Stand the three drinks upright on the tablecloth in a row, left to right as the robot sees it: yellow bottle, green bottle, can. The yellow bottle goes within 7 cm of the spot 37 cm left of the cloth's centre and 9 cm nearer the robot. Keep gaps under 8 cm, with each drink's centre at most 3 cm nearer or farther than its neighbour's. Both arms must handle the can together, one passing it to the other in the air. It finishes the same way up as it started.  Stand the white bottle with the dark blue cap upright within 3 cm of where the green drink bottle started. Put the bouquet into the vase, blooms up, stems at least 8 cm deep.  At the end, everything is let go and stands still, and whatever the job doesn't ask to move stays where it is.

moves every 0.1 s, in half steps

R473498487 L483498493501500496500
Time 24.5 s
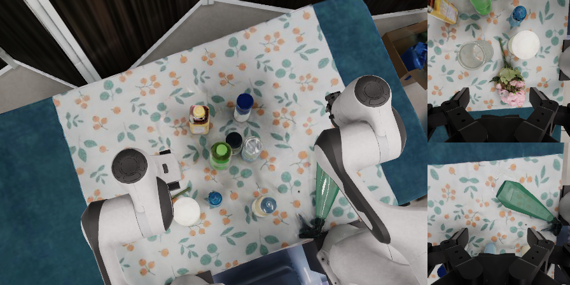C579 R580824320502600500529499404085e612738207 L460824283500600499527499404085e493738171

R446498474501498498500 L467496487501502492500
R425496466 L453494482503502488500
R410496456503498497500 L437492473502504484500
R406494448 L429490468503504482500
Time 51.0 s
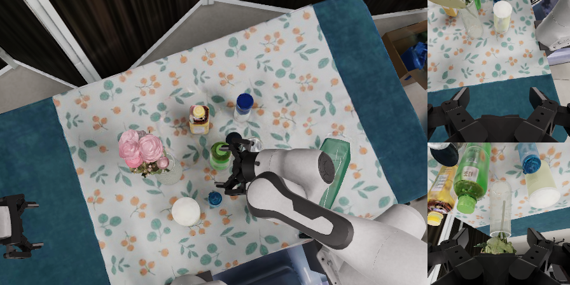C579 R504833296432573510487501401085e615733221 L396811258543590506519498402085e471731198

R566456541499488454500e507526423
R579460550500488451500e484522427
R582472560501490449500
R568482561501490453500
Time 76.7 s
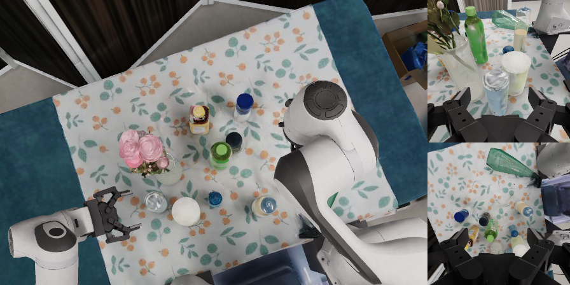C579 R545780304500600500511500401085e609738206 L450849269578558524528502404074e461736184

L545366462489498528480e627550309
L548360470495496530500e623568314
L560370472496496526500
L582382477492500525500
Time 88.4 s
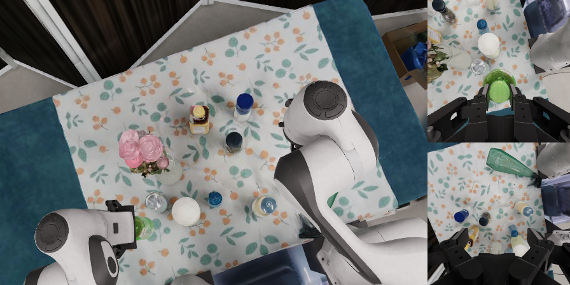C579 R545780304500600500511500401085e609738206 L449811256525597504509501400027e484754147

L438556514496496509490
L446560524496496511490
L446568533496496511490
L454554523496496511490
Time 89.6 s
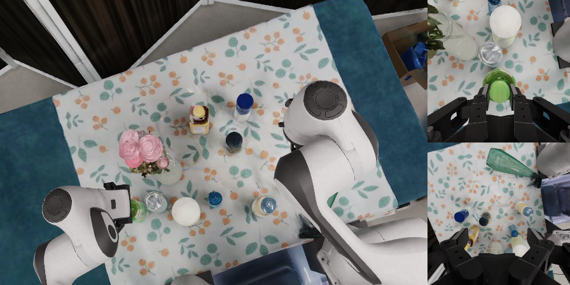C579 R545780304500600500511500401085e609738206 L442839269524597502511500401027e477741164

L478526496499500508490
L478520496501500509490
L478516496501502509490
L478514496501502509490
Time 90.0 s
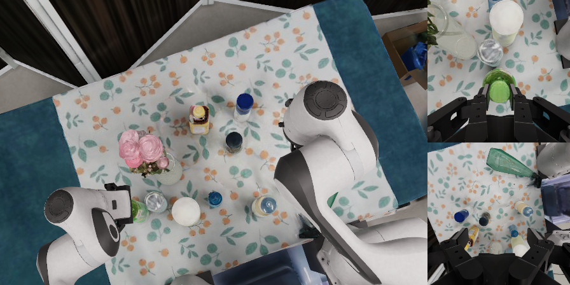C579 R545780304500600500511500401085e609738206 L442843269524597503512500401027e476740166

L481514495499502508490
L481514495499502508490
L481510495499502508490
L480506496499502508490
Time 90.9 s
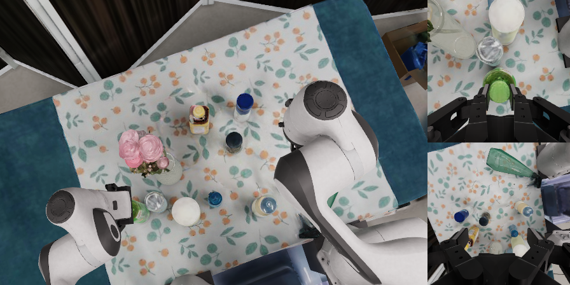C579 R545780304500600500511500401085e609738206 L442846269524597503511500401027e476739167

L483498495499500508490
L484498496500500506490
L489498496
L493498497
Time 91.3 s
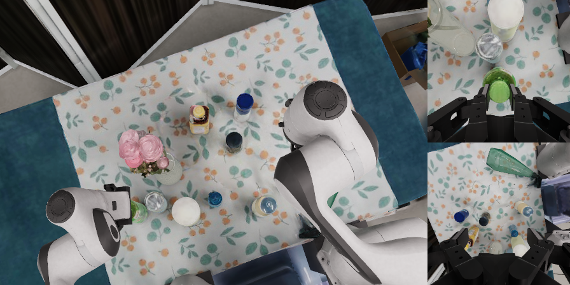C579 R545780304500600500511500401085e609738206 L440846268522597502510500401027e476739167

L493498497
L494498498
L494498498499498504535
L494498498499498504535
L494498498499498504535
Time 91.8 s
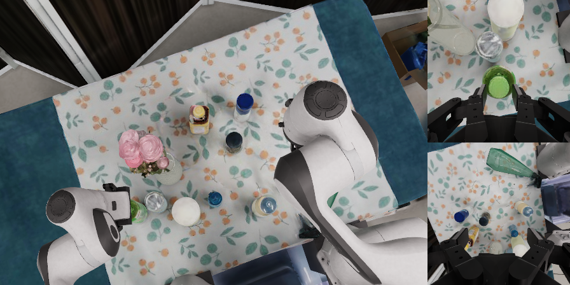C579 R545780304500600500511500401085e609738206 L440846268521598503510500400044e475739167

L497498497499498502525
L498466495497496501512
L496432494
L496388494497494501500
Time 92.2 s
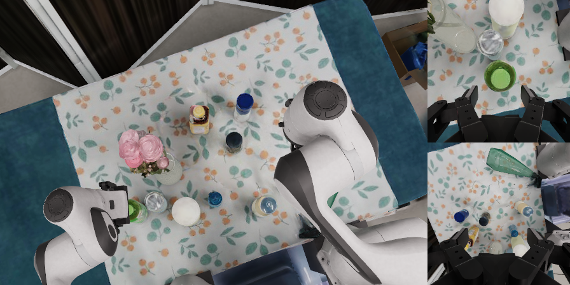C579 R545780304500600500511500401085e609738206 L438842269520598502510500400062e476740166

L498354493499492502500
L506336491499488502500
L513330490500484500500
L523334496500482500500
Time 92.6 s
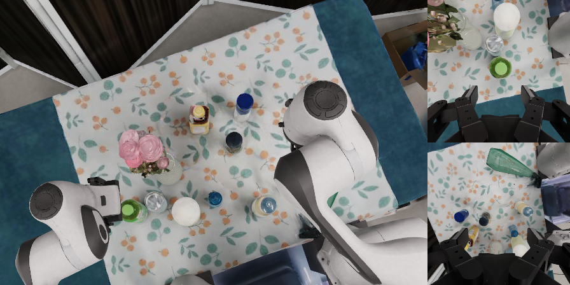C579 R545780304500600500511500401085e609738206 L436819269516599502514500401062e478743161

L531340504498480499500
L548356530496480499500
L564372551496478500500
L575412566494482500500
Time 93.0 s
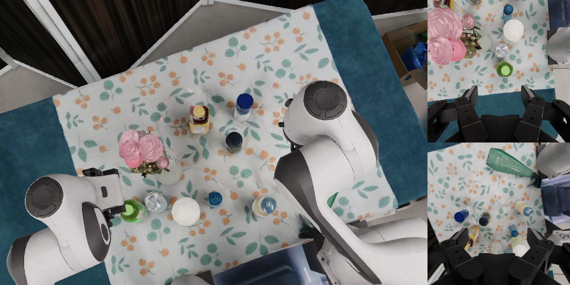C579 R545780304500600500511500401085e609738206 L440796273512599506523503403062e480743161

L578448576493484497500
L576474579489486496500
L556490559490490494500
L554496560491490494500
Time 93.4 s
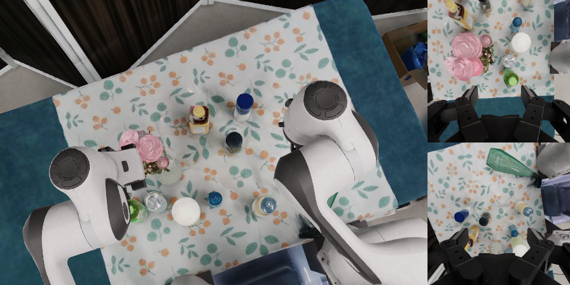C579 R545780304500600500511500401085e609738206 L449791283510599505528502404062e480739167

L558498566493490495500
L568498574496488494500
L558498561498490495500
L561498565497490497500
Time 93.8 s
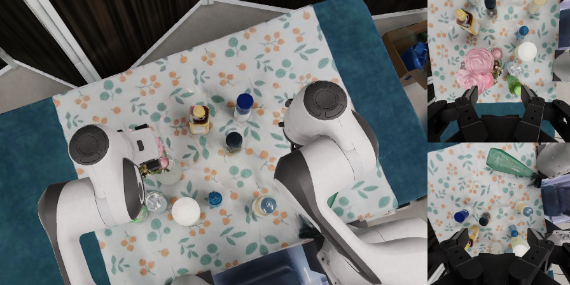C579 R545780304500600500511500401085e609738206 L456791293508600504532501405062e480735174

L562498567497488497500
L569498577497488497500
L559498562496490494500
L561500565496490494500
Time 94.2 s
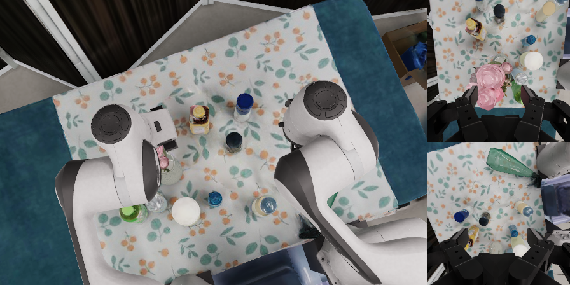C579 R545780304500600500511500401085e609738206 L463791301507600504535501406062e480733180

L561502569496490494500
L566500578495488496500
L559500564495490496500
L562502567495490496500
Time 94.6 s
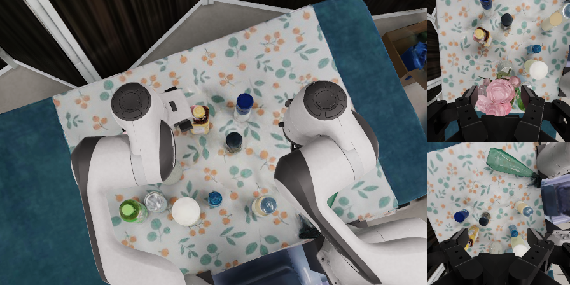C579 R545780304500600500511500401085e609738206 L471791311505600503539501408062e481731190

L565502571496488494500
L569502577496488494500
L558502561496490494500
L559512564495490496500
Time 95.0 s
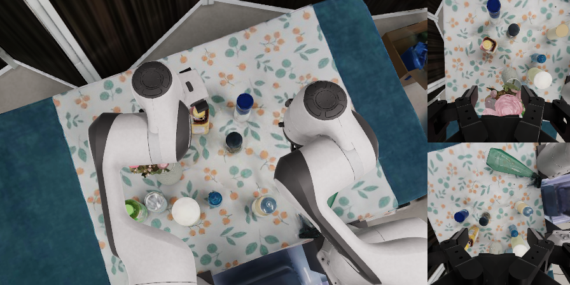C579 R545780304500600500511500401085e609738206 L478791321504600503542501409062e482730199

L561520565495488496500
L566528571495486496500
L557524557495488496500
L550542552495488496500
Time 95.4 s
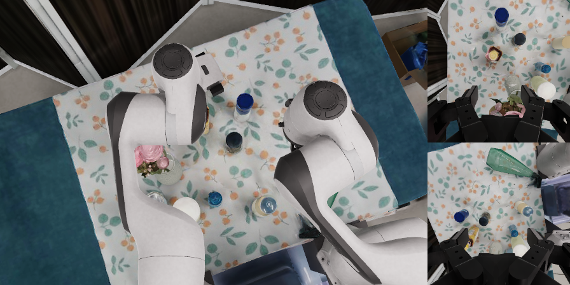C579 R545780304500600500511500401085e609738206 L485795329502600503546501411062e483729207

L543558545495486496500
L541572544496484499500
L533560530496486499500
L525570518496488499500
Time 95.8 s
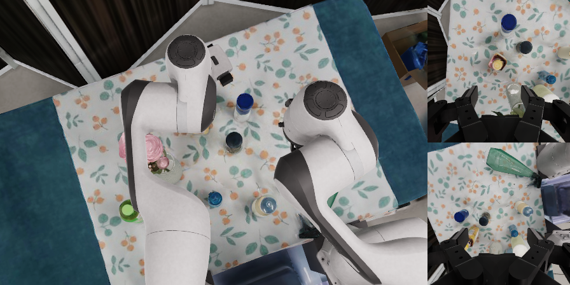C579 R545780304500600500511500401085e609738206 L490804336502600502551501414062e483730215

L516578508496488499500
L512590503497488501500
L509576495497490501500
L508582490497490501500
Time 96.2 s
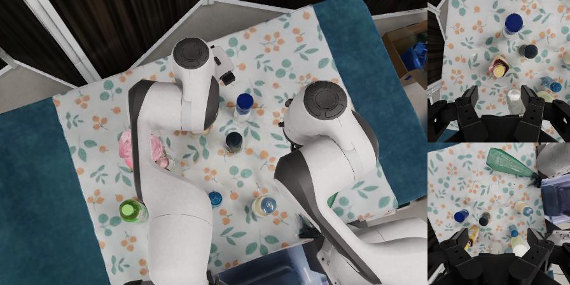C579 R545780304500600500511500401085e609738206 L491814338502600501554500416062e484730219

L504584489497490503500
L503584488497490503500
L503580488497490503500
L502570490497492501500
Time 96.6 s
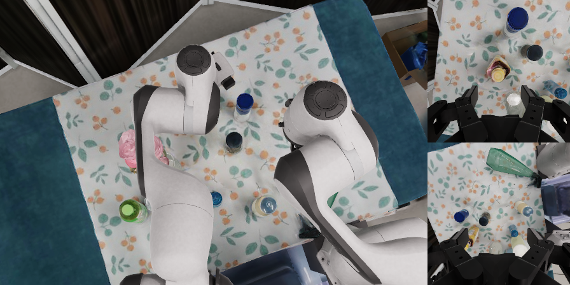C579 R545780304500600500511500401085e609738206 L491826338501600501557500418062e484731222

L502558490497494501500
L502548490
L502538490
L502534490
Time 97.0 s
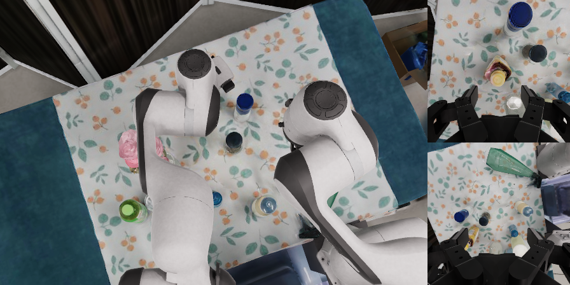C579 R545780304500600500511500401085e609738206 L491832338501600500557500418062e484732224

L502530490
L502530490
L502530490
L503530493
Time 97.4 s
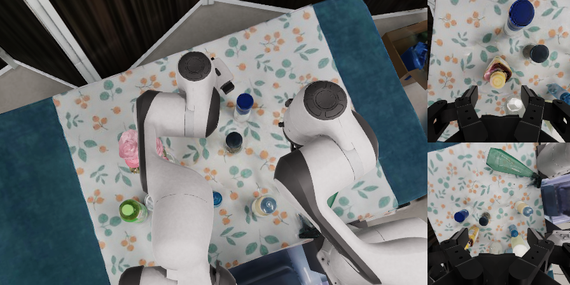C579 R545780304500600500511500401085e609738206 L491835338501600500557500418062e484732225

L503524493
L501518492
L501514492
L502512490
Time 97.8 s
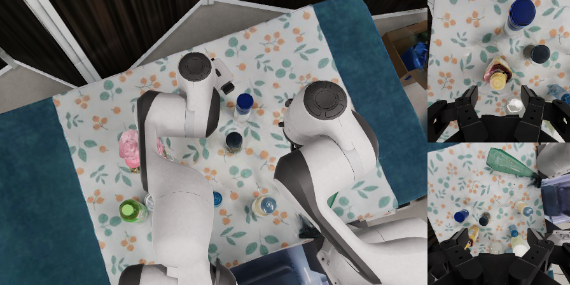C579 R545780304500600500511500401085e609738206 L492836338501600500557500418062e484732225

L502510490
L502512490
L502512490
L502512490
L502510490
L502512490
L501510492
L500508494
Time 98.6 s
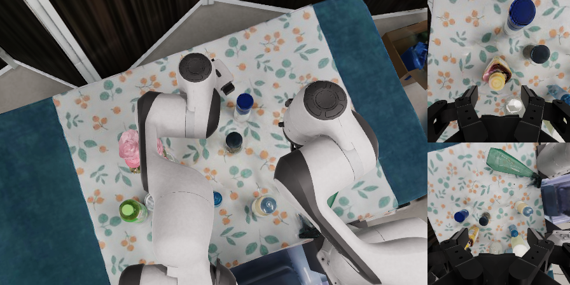C579 R545780304500600500511500401085e609738206 L492837337501600500558499418062e484732225

L500506494
L500506494
L500506494
L500506494
L500506494
L500506494
L500504496
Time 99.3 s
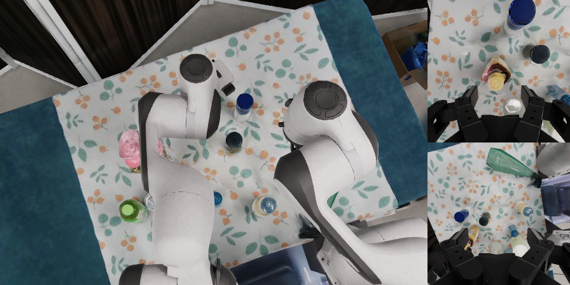C579 R545780304500600500511500401085e609738206 L492837337500600500559499419062e484732225

hold
hold
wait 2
L498524506
L496552511
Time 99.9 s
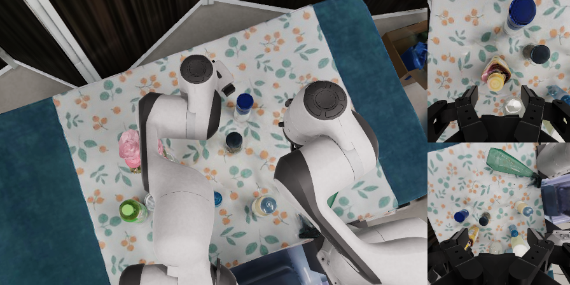C579 R545780304500600500511500401085e609738206 L492838337500600500559500419062e484732226

L496572509
L497582507
L497562507
L496534505
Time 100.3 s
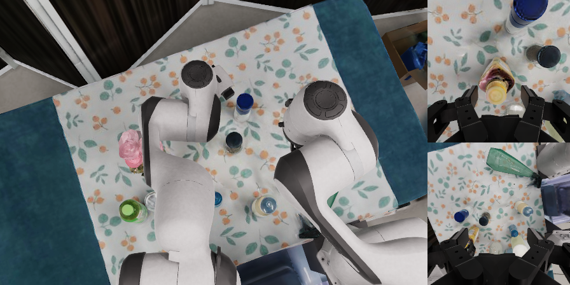C579 R545780304500600500511500401085e609738206 L492849337500600500559499419062e484733230

L496510505500498500460
L496498505502498501460
L496494505502498501460
L497494503500500500460
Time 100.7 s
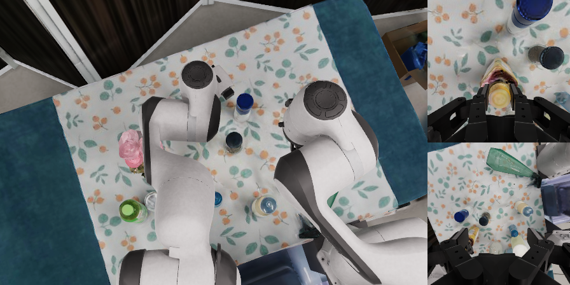C579 R545780304500600500511500401085e609738206 L492850338500600500559500419028e485734232

L497496501500500500472
L497496501500500500472
L497496501500500500472
L497496501
L497496501
L497496501
L497496501
L497496501
L497496501
L497496501
L497496501
L497466501
L495436502
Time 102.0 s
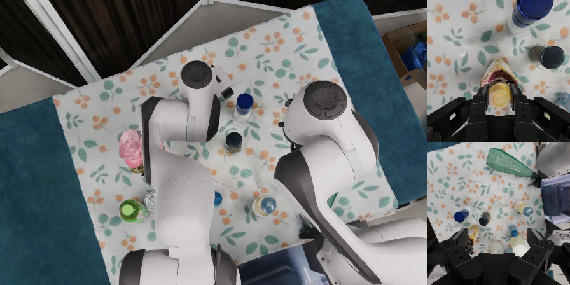C579 R545780304500600500511500401085e609738206 L491850338500600500559500420028e484734231

L495434502
L476422512
L459418518
L446418524
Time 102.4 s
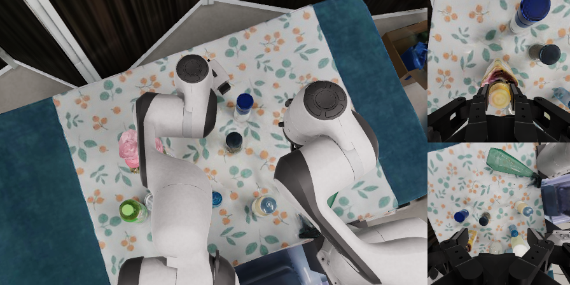C579 R545780304500600500511500401085e609738206 L488841339500600500561500421028e484733229

L431426529
L425434533
L420442533498506499490
L444458527498506499490
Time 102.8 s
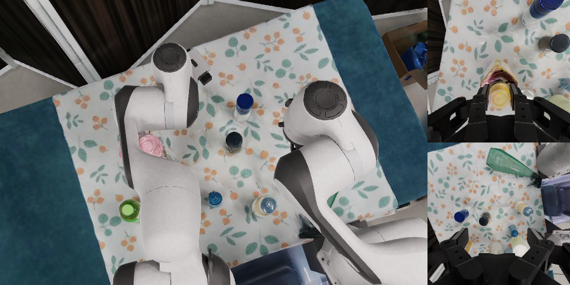C579 R545780304500600500511500401085e609738206 L477833342499600501561501421028e482733228

L444462527498506499490
L441464529498508499490
L430460530496508499490
L444468527496506499490
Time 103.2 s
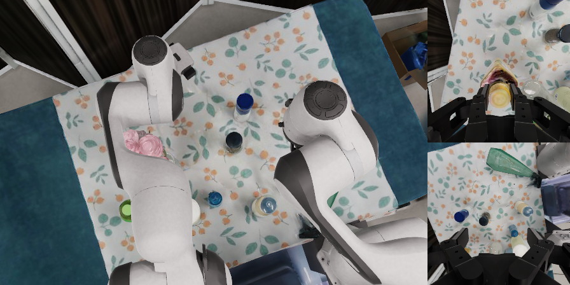C579 R545780304500600500511500401085e609738206 L466828345499600501561501421028e480733229

L437466524498506499490
L434466521499506497490
L424462517499508497490
L443468514499508497490
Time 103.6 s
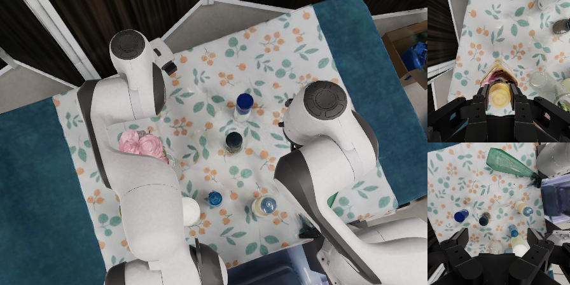C579 R545780304500600500511500401085e609738206 L455824346499600501561501421028e479733230

L439468508499506497490
L437468503499506497490
L428466497497508497490
L444472500499508497490
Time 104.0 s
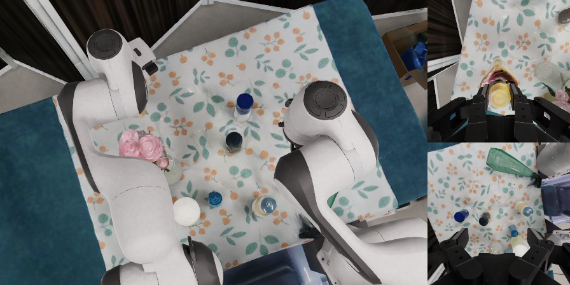C579 R545780304500600500511500401085e609738206 L444821344498600500561501421028e477734230

L443474493499506497490
L442476484500506496490
L434476472500508496490
L450476478500508496490
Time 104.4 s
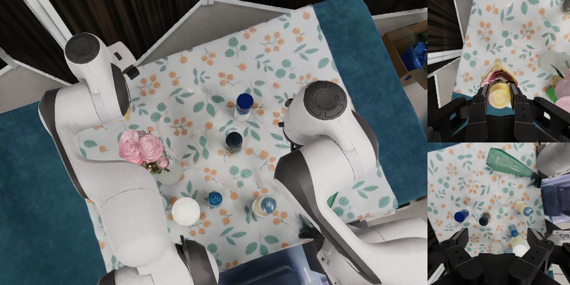C579 R545780304500600500511500401085e609738206 L433819341498600500561501421028e475734230

L453476466500506496490
L457476455501506496490
L454476441501508496490
L469478449501508496490
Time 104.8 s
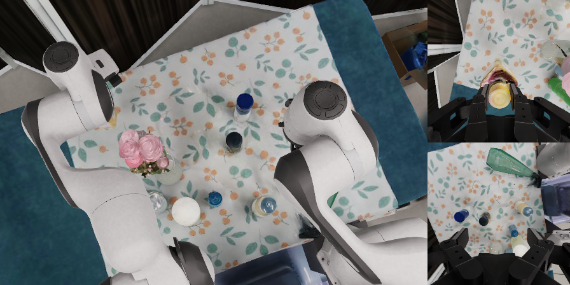C579 R545780304500600500511500401085e609738206 L425818336498600499562500421028e474733228

R496514511501496498500 L472484435501508496490
R490528520501494496500 L475490426501508496490
R486542531502490494500 L473494416501508498490
R488538530502490494500 L481494433503508499490
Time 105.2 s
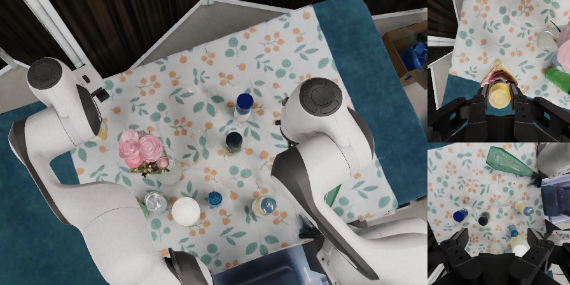C579 R543782305500600499512499401085e609737209 L418818325499600498562499421028e474732222

R486552542505486493500 L483496429503508497490
R485564550507480492500 L486498426505508498490
R484576558508476490500 L483500418504508500490
R492566548509480488500 L489498435506508500490
